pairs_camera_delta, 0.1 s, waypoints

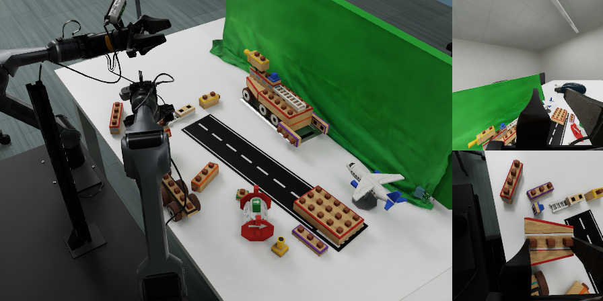R -219 -72 1410, -7 34 94, 92 -33 19, 77. L -157 -298 1197, 94 -10 -32, -13 77 -62, 52. Camera 994, 0 -74 -67

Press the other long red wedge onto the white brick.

R: position x=-22 y=+18 z=+13 rotation rx=-5.0 ry=-0.5 rz=+3.4 grip=-42 | L: position x=+0 y=+0 z=+0 rotation rx=-0.3 ry=-0.6 rz=+0.3 grip=+1
